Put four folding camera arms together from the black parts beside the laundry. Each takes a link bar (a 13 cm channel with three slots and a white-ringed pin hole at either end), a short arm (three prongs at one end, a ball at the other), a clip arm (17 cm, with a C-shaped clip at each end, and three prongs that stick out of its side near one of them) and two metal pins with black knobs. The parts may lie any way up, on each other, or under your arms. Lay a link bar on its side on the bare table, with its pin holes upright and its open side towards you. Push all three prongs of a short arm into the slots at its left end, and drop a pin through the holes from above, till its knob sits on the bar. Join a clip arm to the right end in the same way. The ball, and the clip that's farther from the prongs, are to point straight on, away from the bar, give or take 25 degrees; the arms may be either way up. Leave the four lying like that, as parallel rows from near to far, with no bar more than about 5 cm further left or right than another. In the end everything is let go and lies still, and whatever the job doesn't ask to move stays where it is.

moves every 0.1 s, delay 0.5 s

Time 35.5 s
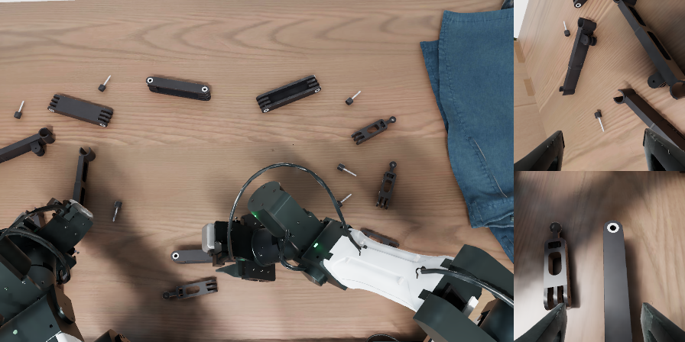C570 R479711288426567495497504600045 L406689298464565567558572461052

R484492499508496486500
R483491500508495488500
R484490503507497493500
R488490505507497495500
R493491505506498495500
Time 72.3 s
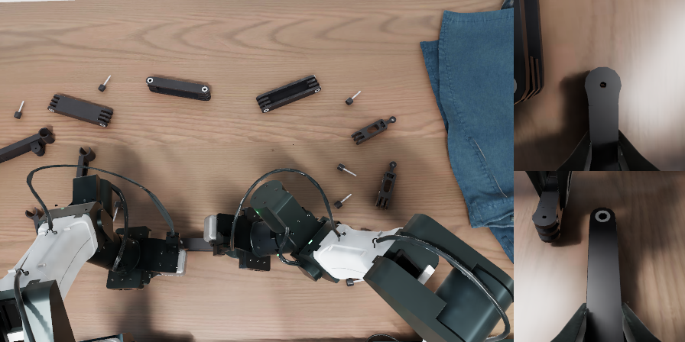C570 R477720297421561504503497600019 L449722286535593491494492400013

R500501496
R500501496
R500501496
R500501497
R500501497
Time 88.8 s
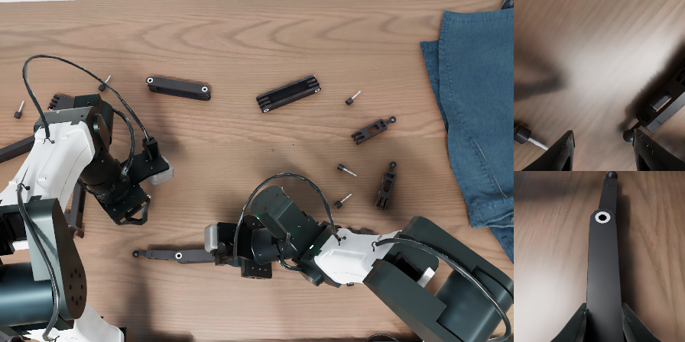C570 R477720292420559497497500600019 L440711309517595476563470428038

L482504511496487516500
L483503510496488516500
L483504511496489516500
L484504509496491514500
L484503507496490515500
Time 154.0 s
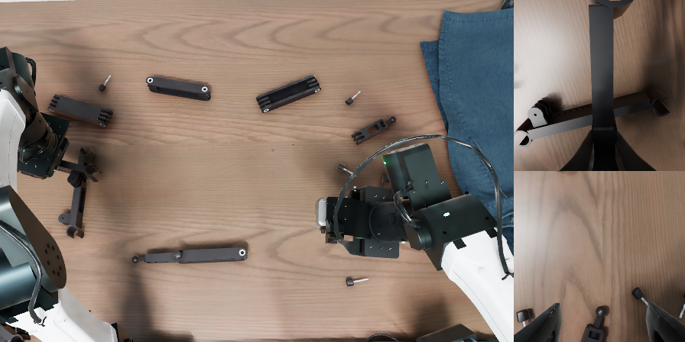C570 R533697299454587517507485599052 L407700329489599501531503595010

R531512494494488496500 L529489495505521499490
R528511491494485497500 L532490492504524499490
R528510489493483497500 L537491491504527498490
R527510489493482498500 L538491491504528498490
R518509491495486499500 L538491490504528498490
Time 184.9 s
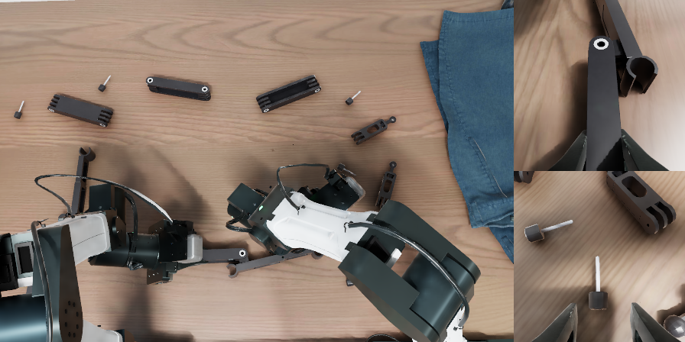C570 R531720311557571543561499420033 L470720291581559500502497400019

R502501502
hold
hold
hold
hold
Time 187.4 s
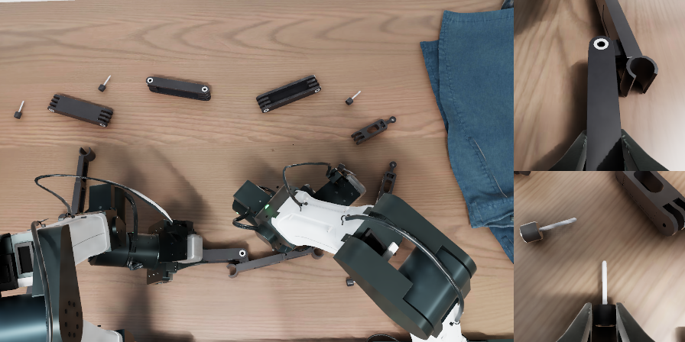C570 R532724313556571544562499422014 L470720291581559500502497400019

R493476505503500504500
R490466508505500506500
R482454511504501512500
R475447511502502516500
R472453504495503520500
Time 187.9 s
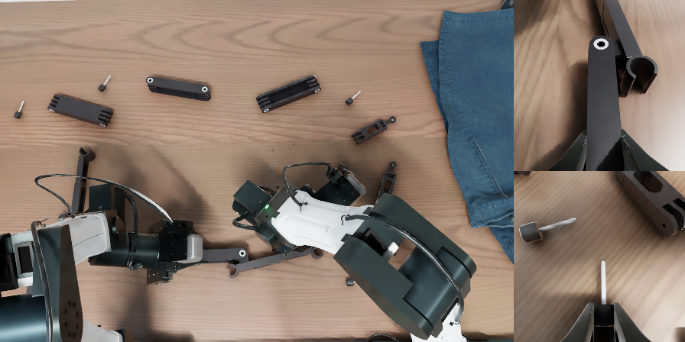C570 R532724313556571544562499422012 L470720291581559500502497400019

R471463496489503522500
R472474488484503522500
R473479483481503523500
R471482482481503524500
R469483483482502526500
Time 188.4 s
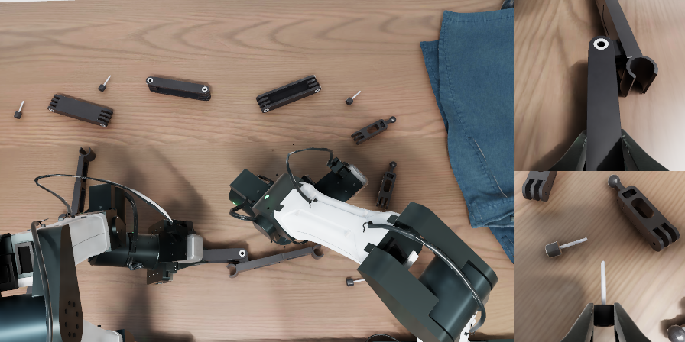C570 R530713314554573542561501421012 L470720291581559500502497400019

R466483483484502527500
R466482482484502528500
R465481482484501528500
R465479482484501529500
R463478482485500529500
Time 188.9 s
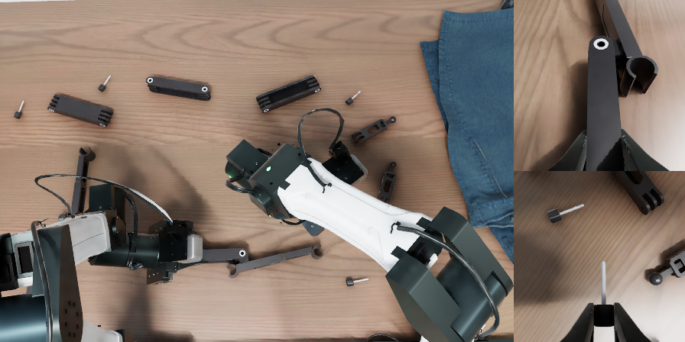C570 R524706310540589521557494418012 L470720291581559500502497400019

R462477483486500530500
R462476482486500530500
R463474482487500531500
R462473482487500531500
R463473481487499532500
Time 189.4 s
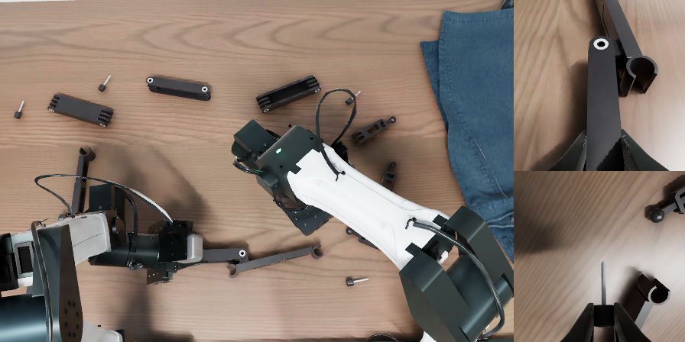C570 R515705304514599498556490418012 L470720291581559500502497400019

R465481478486499531500
R468487474485499530500
R468492473484499529500
R468492476486499529500
R474489482489499524500
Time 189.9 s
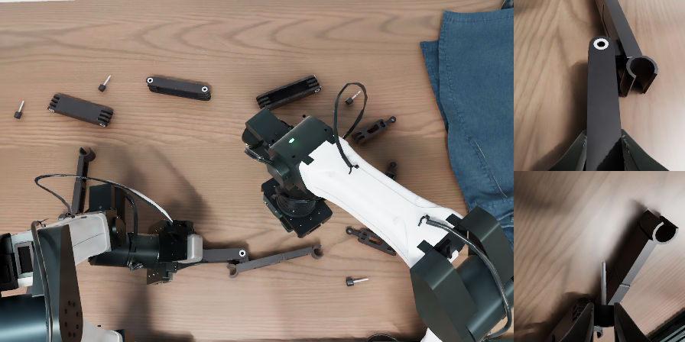C570 R507702299490598481557491418012 L470720291581559500502497400019

R477488484490499521500
R477488489492499521500
R478489490492499520500
R481490489492499517500
R484491490493499514500
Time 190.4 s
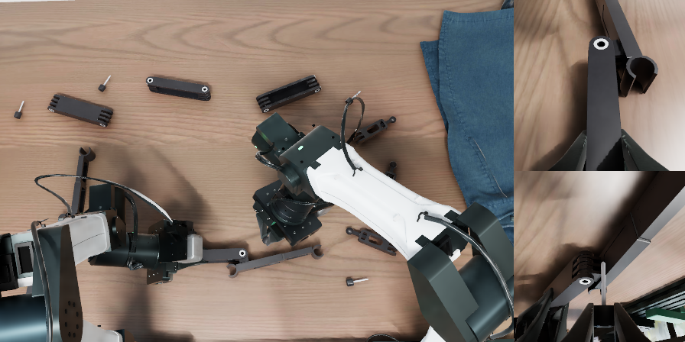C570 R498705293462587467559495419012 L470720291581559500502497400019

R487494492494499511500
R489496494495499509500
R490498496496499508500
R490499496497499508500
R492497495497499507500
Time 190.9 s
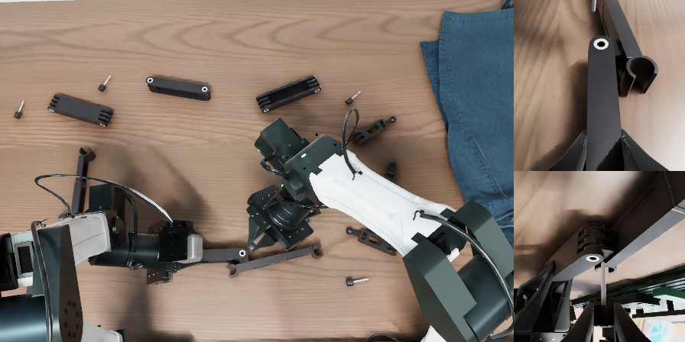C570 R492705291447577463560502420012 L470720291581559500502497400019

R493495494496499506500
R494493494496499506500
R493492495496499506500
R494492494496499505500
R494492495497499505500
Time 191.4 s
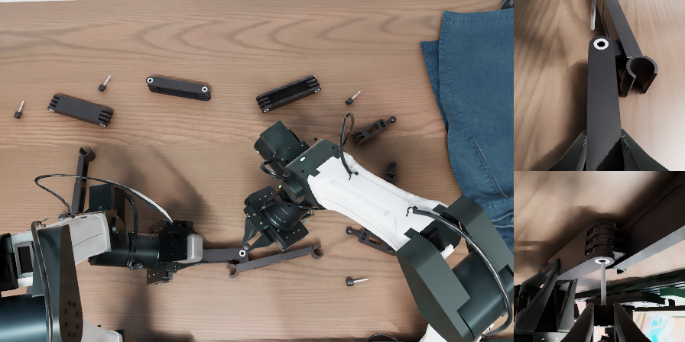C570 R490707291443574463560505420012 L470720291581559500502497400019

R494493496497499505500
R496495497498499503500
R497496498
R498498499
hold
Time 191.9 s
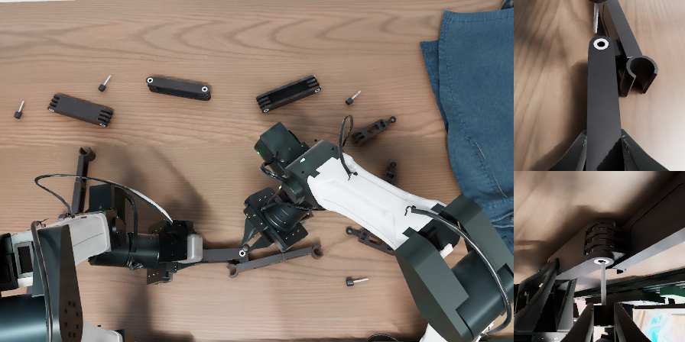C570 R490707291442572462560505420012 L470720291581559500502497400019

hold
hold
hold
hold
hold
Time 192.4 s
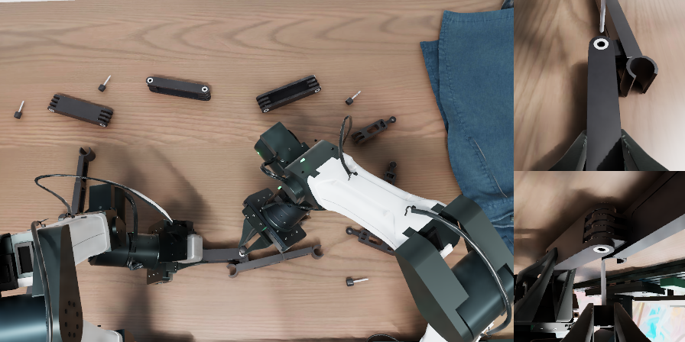C570 R489705290440569460560505420012 L470720291581559500502497400019

hold
hold
hold
R499502502
R497505501499499499500
R498505501
R498503501
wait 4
R500501498
R500501497
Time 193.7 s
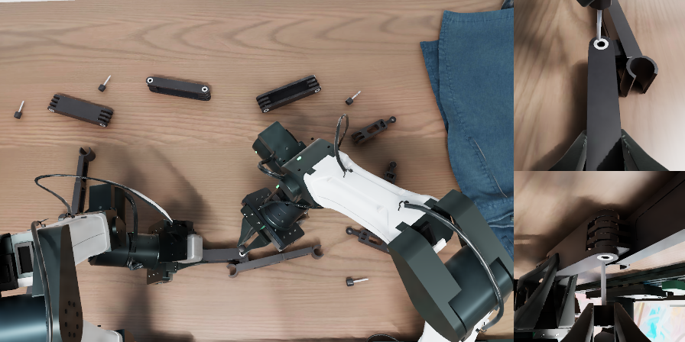C570 R488707290441569459560504420012 L470720291581559500502497400019

R500501497
R500501497
R500501497
R500501496
R501501497
R502501497
R502501498
R502501498
R502501498
R502501498
hold
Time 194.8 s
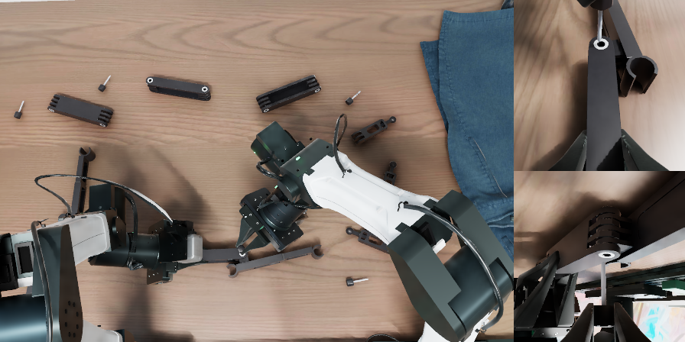C570 R488706290441569459561505421012 L470720291581559500502497400019

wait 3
R500501501
R499503502500500500500
R499504502499500499500
R499506502
R499508503498500498500
R499510503498501498500
R498510504498501498500
R499511503498500498500
R499511503498500498500
R499511503498500498500
R499511504498501497500
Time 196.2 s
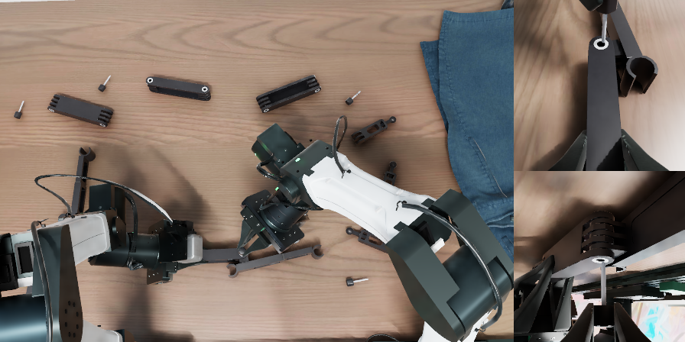C570 R488707289441569458561503421012 L470720291581559500502497400019

R500511504499501497500
R501510504500500497500
R502510504500500496500
R502510503500500496500
R503510503501501496500
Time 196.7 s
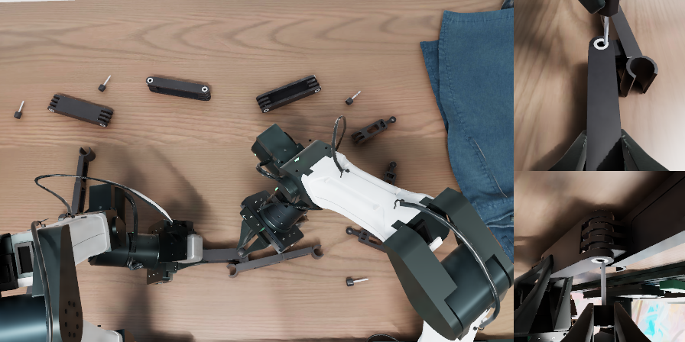C570 R488707289441568457561502421012 L470720291581559500502497400019

R503510503501501496500
R503510503501500496500
R503509503501500496500
R503509503501500497500
R503509503502500497500
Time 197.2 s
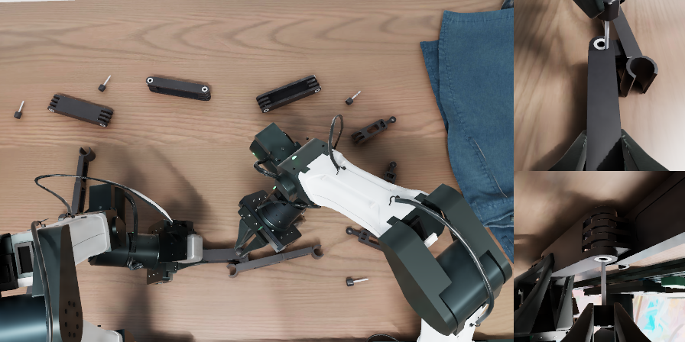C570 R487707289440567455561501421012 L470720291581559500502497400019

R503509503501500496500
R502503502503500498500
R500497501505499499500
R503497503505500499500
R505497505505501499500
R506497506505502499500
R506498505505502499500
R505497505505501499500
R505497504504501499500
R505498504504501499500
R505498504504501499500
R505498504504501499500
R504498503503501499500
R502498502
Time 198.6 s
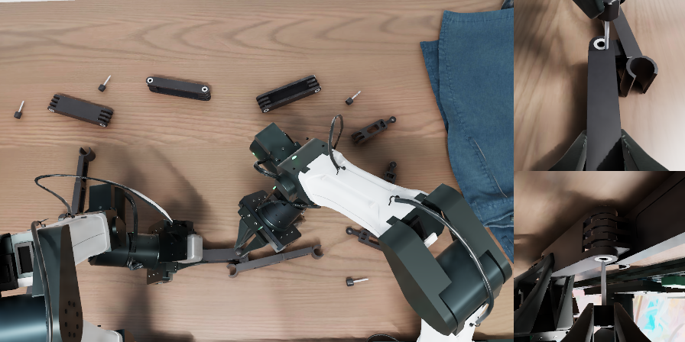C570 R487707289440567455561501421012 L470720291581559500502497400019

R500495501
R499495501
R499495501
R499495501
R499495501
R499496500
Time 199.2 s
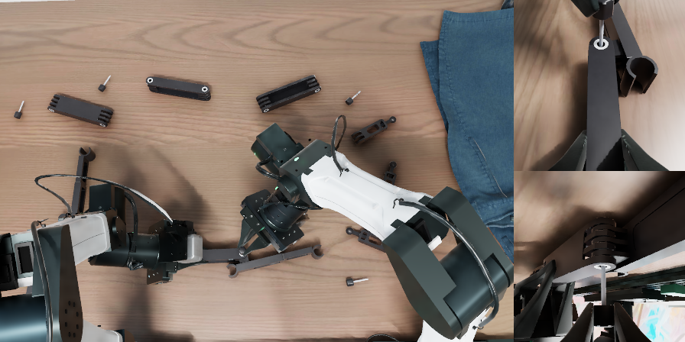C570 R488708290442570458560503420013 L470720291581559500502497400019

R499496500
R499498500
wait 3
R499499499
R498499498
R498499497500499501500
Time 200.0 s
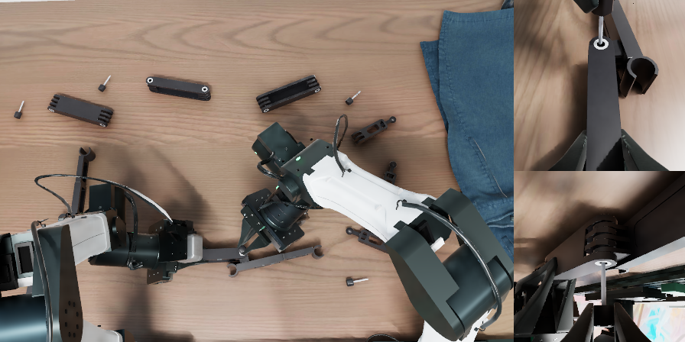C570 R488708290441570459560503420013 L470720291581559500502498400019

R498499497
R498500496
R498500496
R498502496
R498503496499498500500
R498505496
R497507497498499499500
R497509497497499499500
R497511497497498498500
R497511497497498498500
R497511498497498498500
R496510498497499499500
R496510499
R497509498497499499500
R497509497497498499500
R497509498498498499500
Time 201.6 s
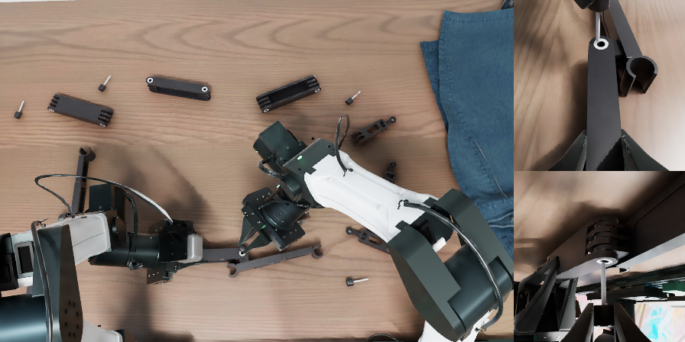C570 R489707291441570459559503420013 L470720291581559500502497400019

R499509499
R501508499
R502508499
R502508499
R503508499500499497500
R503507499501499497500
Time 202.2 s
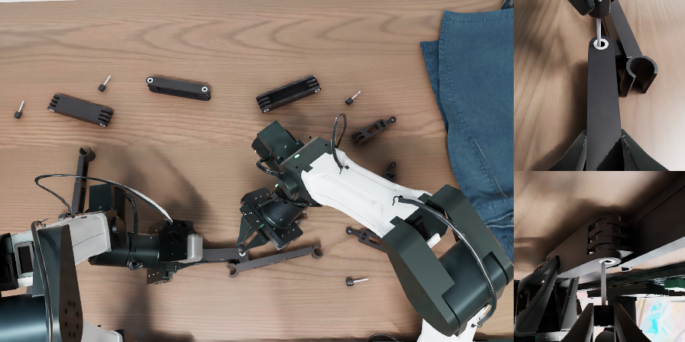C570 R488708291440568457559502420013 L470720291581559500502497400019

R503508499501499497500
R503508499501499497500
R503508499501499497500
R503507499501500497500
R503503499502499498500
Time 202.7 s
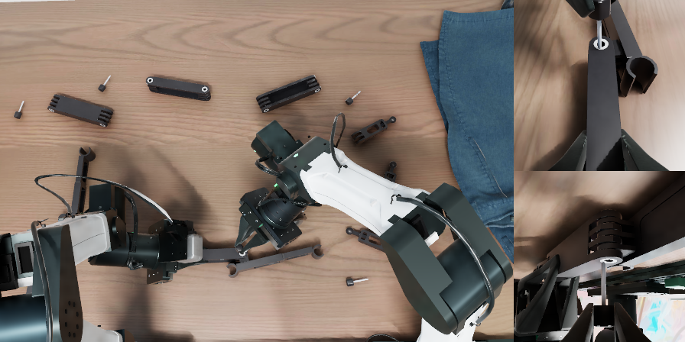C570 R487708291440567457560501420013 L470720291581559500502498400019

R503499498503499499500
R503499498503499499500
R503499498503499499500
R503499498503499499500
R503499498503499498500
R503499498503500498500
R503499498503500499500
R503499498
R502499499
R499497500
R498495500
R498495500
R498495500
R498495500
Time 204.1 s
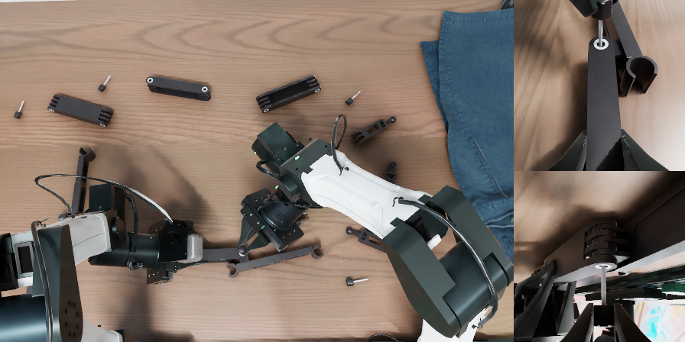C570 R488708290442569458560502420013 L470720291581559500502498400019

R498495500
R499496501
R499497501
R499498500
R499498500
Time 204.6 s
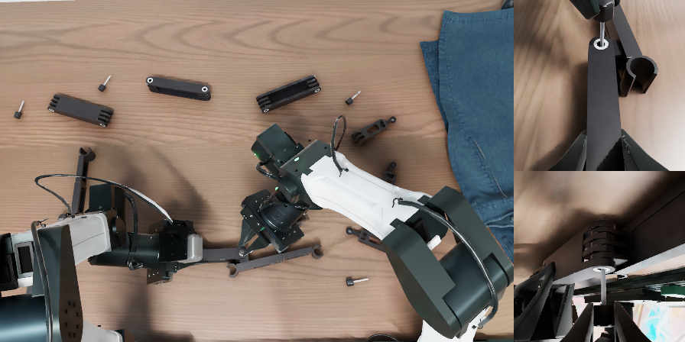C570 R488709290442570458560502420013 L470720291581559500502498400019

R499499500
R499500500499500500500
R499502500498500500500
R499505501498500499500
R499507501497500499500
R499509501496500498500
R499509501497500499500
R498509502497500499500
R498509501497500499500
R498509501497500499500
R499509501497500499500
R499509501496500498500
R498507501
R498502501
R498498502
R498497502
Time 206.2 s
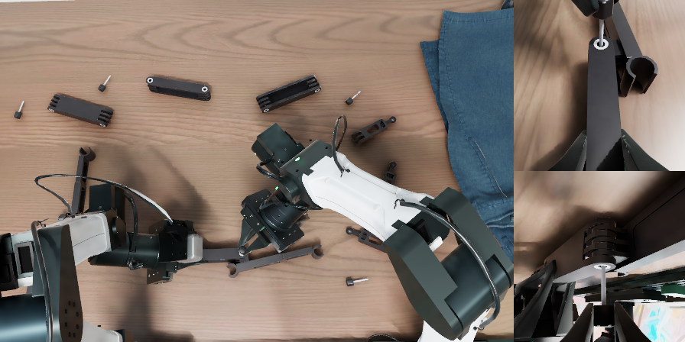C570 R488709290442570458560503420013 L470720291581559500502498400019

R499498501
hold
hold
R499503499
R498506498499499500500
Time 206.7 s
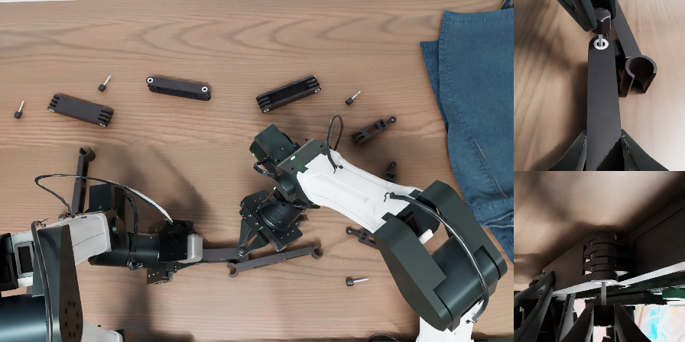C570 R488711291443570457560500420013 L470720291581559500502498400019

R499509499498499499500
R499511500497500498500
R499507501
R500502500
R500500500500500501516
R499499501501500501516
R500499500501500501509
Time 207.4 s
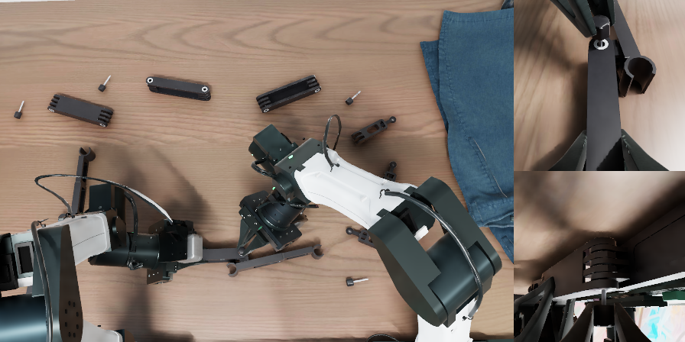C570 R488713291444570455560497420013 L470720291581559500502498400019

hold
hold
hold
R500495499
R501491498502500502500
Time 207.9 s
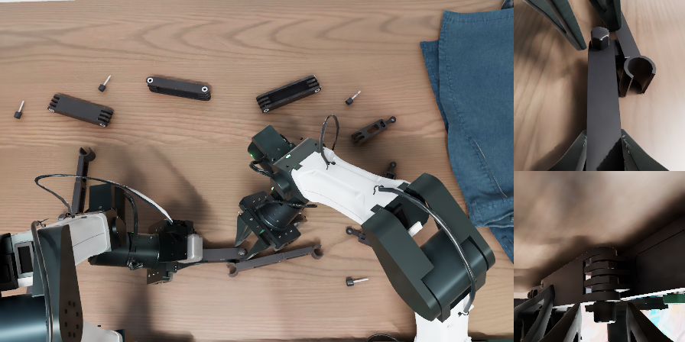C570 R488714291444570455560496420028 L470720291581559500502498400019

R501485498504500503500
R502480498505500504500
R502482498504500503500
R502489498503500502500
R503495497
R503496496
R503496496
R503496497
R502496499
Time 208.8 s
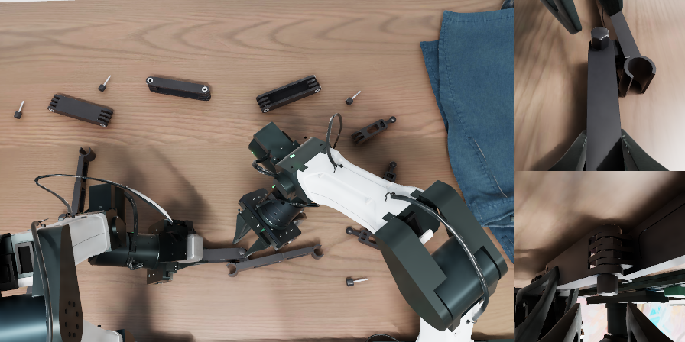C570 R487710291442569457560501420028 L470720291581559500502498400019

R501498499
hold
hold
hold
hold
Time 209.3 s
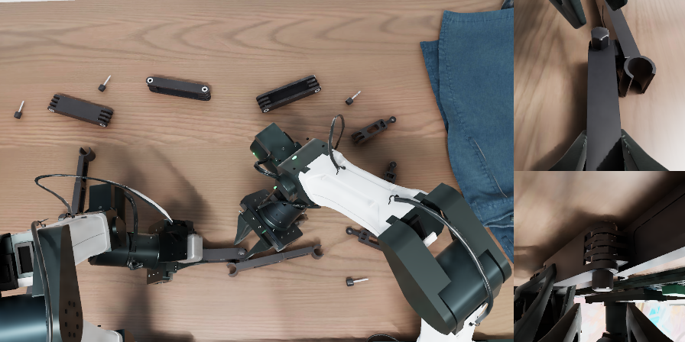C570 R488709290442569457560501420028 L470720291581559500502498400019

R501494504501500501500 L500500500500500500534
R501488508502501501500 L500500500500500500534
R502480509503501502500 L500500500500500499518
R502475511504500503500
R507469508507500503500 L499493504503500500500
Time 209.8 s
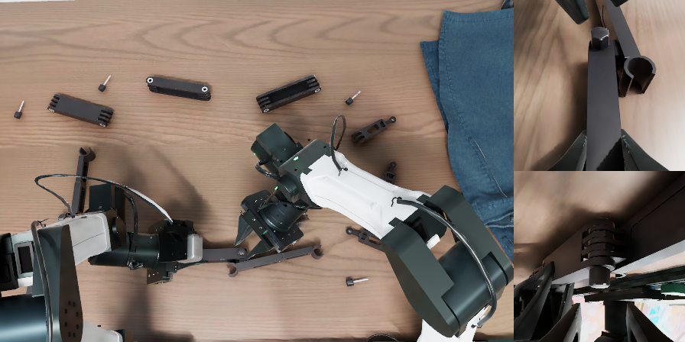C570 R488709290442569457560501420028 L470720291581559500502498400019

R512467503509499504500 L497486508506499500500
R516473503515500503530 L495479511507499500500
R518484504518500501530 L494474513508499500500
R521494504519501498513 L492467517510499501500
R521498508520501497500 L491460519512499501500
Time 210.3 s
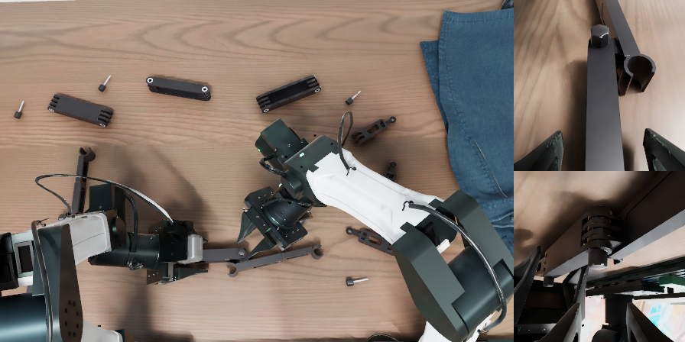C570 R490704290441569459559503420028 L470720291580560500502497400052

R522501508520502497500 L489465516503498502500
R522503509519503496500 L487473510493497502500
R522506512520504494500 L484488513488493504500
R522507517522505493500 L481498519487490507500
R517508515531486494500 L480503522485488509521
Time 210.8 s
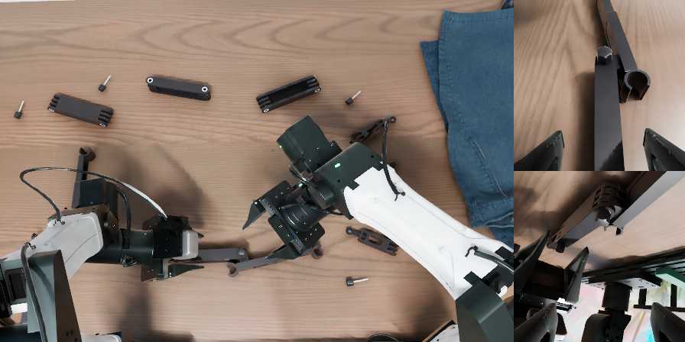C570 R495693290436572473558522422057 L468712292580560502503500400052

R512508511537467494500 L479502522483486509521
R507508508544451494500 L478502522483484510509
R505507506548444494500 L478502522483483510500
R504507505550440494500 L478502521483482510500
R504506504551438494500 L478502521483481510500
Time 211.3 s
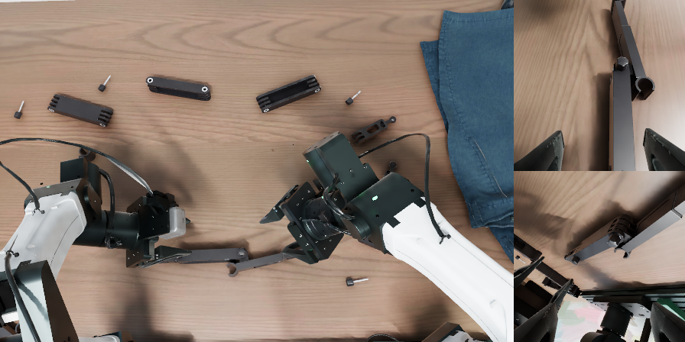C570 R502692293436577496556544430057 L464705297578563501509490401057

R503505504551436495500 L478502521484481510500
R503504504551436495500 L478502522484481510500
R502504503551435495500 L477502521484480510500
R502504503551435495500 L477502521485479510500
R502504503551435496500 L477502521485479510500
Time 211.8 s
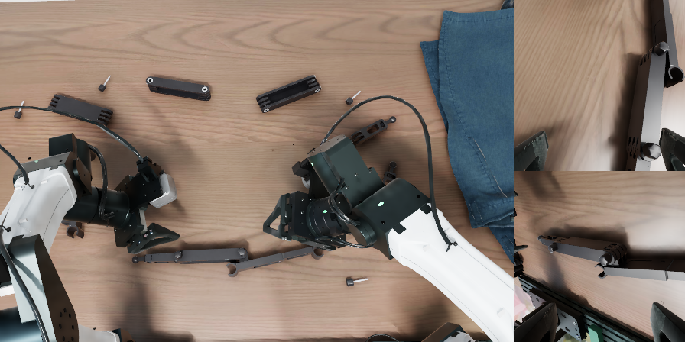C570 R505694294439579501579561501057 L457705305569572500529473408072

R502504503551435496500 L477502521486478510500
R502504503551435496500 L477502521486478510500
R502504503551436496500 L476502521487478510500
R502504503551436496500 L476502521488477510500
R502503502551436496500 L476502521488477510500
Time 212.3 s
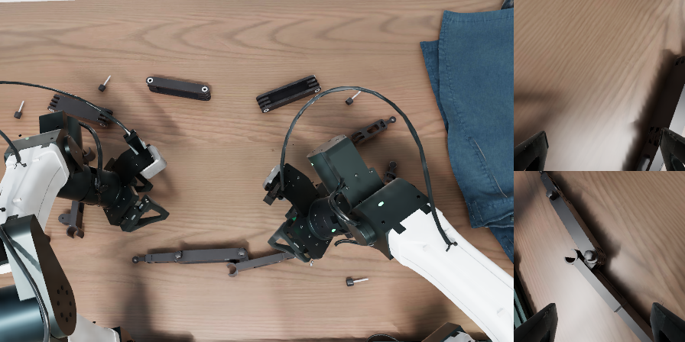C570 R506694296440580501543532584057 L450706313560580501551462423072

R509493499544455497500 L476502521489476510500
R516483496537475499500 L476502521489476510500
R521481500531491500500 L476502520490476510500
R522487506527500499500 L476502521490476510500
R523496509523505497500 L476502520491476510500
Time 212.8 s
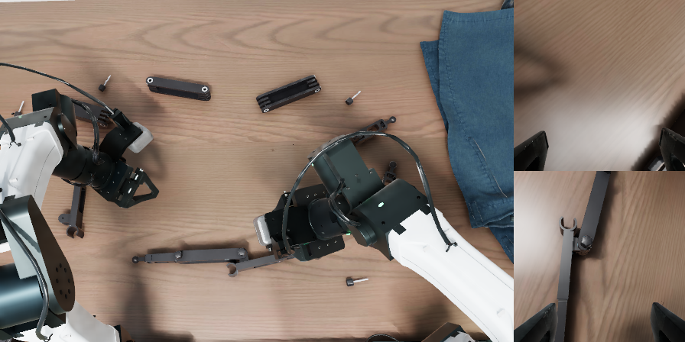C570 R505694297440580502467473590057 L443707321550587502572459444072

R525499509521508496500 L476502521491475510500
R525497511521510497500 L476501520492475510500
R526496512521512497500 L476501521493475510500
R526500512519513496500 L476501520493475510500
R526503513517514496500 L477502520494475510500
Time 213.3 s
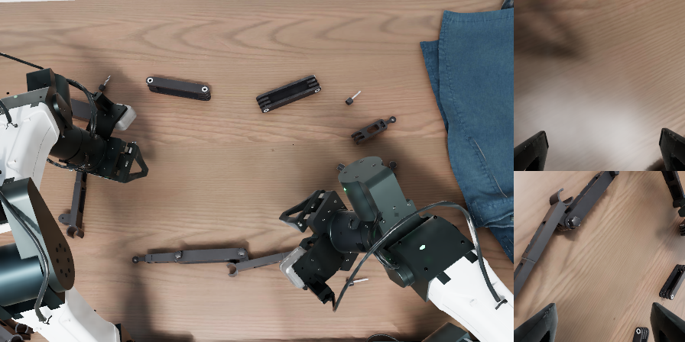C570 R510686296435572523448435555057 L436708329539592503588463470072

R514512523512512495500 L478502518495477509500
R502520533509511495500 L480501516495478508500
R495526537505510494500 L482501515496481508500
R500529523499508492500 L480501516497479508500
R502521510497505493500 L479501518497478509500
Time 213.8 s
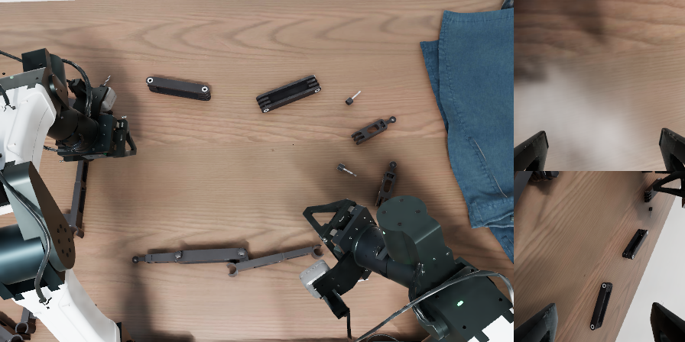C570 R519681298438557554456418536057 L429708338527596505596473501072

R502509504499503496500 L478501519497476510500
R501507503499502497500 L477501520497475510500
R501507502499501497500 L476502519498474510500
R500508502498501497500 L476502520498474510500
R500506501 L476501519499474510500
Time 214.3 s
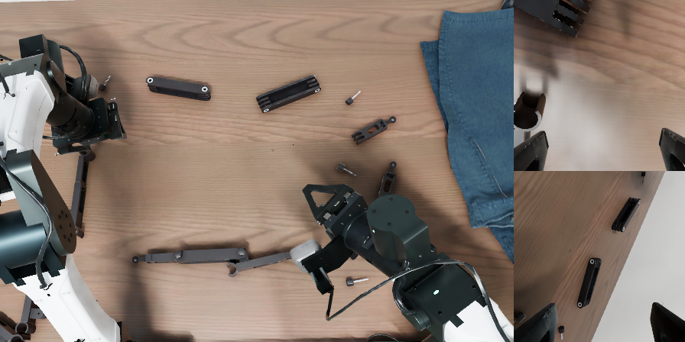C570 R518685308444552564457415531057 L424709344519598506595480523072

R500503501 L475501520499474510500
L475501519500474510500
L476501519501474510500
L476501518501473510500
L476501518501474510500
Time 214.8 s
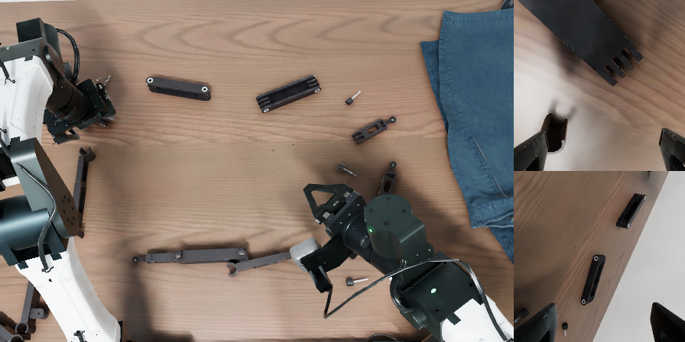C570 R519687308446554565456417533057 L418710352508599508586489549072

L481501513501480509500
L482501511502482508500
L483500511502483508500
L484500511502484507500
L486500508501487506500
